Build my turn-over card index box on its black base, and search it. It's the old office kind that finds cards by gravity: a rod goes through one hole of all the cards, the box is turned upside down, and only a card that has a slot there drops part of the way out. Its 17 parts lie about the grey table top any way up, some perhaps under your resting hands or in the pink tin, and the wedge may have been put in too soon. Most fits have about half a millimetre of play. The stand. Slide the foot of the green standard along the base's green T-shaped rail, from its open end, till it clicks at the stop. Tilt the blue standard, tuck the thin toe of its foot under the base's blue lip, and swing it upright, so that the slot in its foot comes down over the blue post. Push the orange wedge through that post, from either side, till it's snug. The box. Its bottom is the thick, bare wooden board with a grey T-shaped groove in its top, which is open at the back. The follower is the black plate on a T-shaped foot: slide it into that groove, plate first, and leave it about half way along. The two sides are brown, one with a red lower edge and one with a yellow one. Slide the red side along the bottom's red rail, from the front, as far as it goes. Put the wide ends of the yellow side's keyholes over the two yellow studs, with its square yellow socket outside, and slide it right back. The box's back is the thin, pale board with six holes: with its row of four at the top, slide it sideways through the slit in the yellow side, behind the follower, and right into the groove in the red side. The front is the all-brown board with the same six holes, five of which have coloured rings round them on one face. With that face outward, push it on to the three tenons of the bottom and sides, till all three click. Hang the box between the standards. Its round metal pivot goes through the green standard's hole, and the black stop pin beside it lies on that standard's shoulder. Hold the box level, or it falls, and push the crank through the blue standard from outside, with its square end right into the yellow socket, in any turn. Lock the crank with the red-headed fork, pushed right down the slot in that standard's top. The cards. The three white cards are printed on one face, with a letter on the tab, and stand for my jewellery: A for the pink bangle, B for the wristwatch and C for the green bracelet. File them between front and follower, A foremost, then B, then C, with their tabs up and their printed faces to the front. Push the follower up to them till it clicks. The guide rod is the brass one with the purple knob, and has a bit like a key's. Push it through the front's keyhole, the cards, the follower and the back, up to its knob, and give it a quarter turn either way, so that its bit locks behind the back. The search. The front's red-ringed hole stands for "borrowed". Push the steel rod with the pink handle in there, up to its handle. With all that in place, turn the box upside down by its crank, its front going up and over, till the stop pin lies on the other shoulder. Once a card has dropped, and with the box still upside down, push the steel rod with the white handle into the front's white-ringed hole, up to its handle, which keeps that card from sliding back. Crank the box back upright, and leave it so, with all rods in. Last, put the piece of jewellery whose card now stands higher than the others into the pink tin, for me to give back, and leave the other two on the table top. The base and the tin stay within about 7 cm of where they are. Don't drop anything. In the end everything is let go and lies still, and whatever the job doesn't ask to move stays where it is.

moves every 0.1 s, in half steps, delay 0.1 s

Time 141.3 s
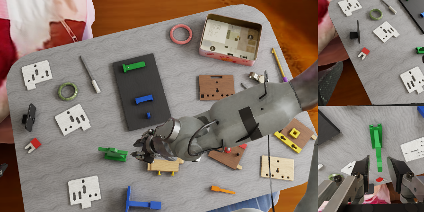C571 R478773308450586508476495403028e594672326 L390741295527576559596479484100e399674164

R487516504504494499500e462468506
R491512505504496499500
R493512503502496498500
R491508503
R494510501502498498500e477486502
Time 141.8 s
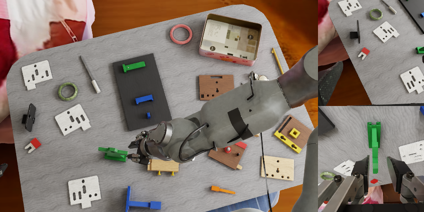C571 R474776307450586507484499401028e587669328 L390741295527576559596479484100e399674164

R492510501502496498500e475482502
R493510503
R497506506
hold
hold
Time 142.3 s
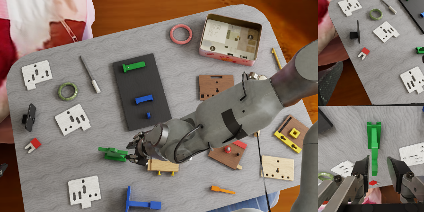C571 R473778307450586507486500401028e583667328 L390741295527576559596479484100e399674164

hold
R493516505
R486528510
R488528508
R489522506
R489520504e479504502
R491518503e481502503
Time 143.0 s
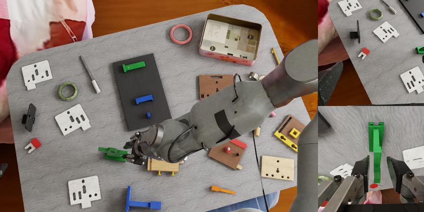C571 R470783309450586507486500401028e579670329 L390741295527576559596479484100e399674164

R495514505
R493510503
R496508501
R496508501
R495510503
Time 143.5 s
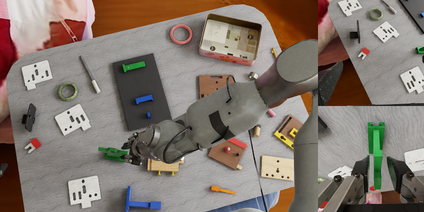C571 R468786309450586507486500401028e576671329 L390741295527576559596479484100e399674164

R494510501
R498506502
hold
hold
hold
R500500502502500500473
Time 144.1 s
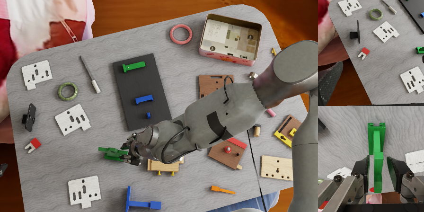C571 R467788309450587507486500401028e575672330 L390741295527576559596479484100e399674164

R500500502502500500473
R500500498500500500484
R500500498500500500491
R500500498500500500491
R500500498500500500491
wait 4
R500484498 L520502522501512504460
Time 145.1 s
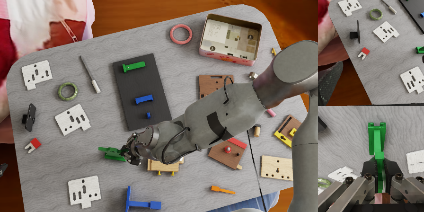C571 R467788309450586508485501401010e575673330 L390741295527576559596479484100e399674164

R500466500 L543504544505522509460
R497458506 L549504547506522509460
R502450523502498500491 L545508543504522511460
R510442536500494500491 L547512545504524511460
R508440544 L549510545505524509460
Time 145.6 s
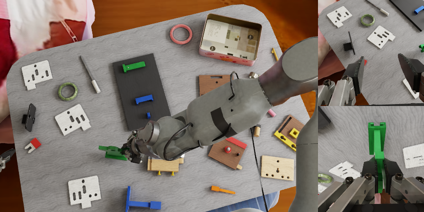C571 R469781309451587507487500401010e577668329 L397742303530576558594487469046e395675171

R514456559504496503491e527444486 L546514539505522509470
R519470566502492500491e523444486 L544516538505520509484
R526476582502494498491 L544518538505520509500
R518484560 L530512528503516507500
R518488558502498500491 L528516525503514507500
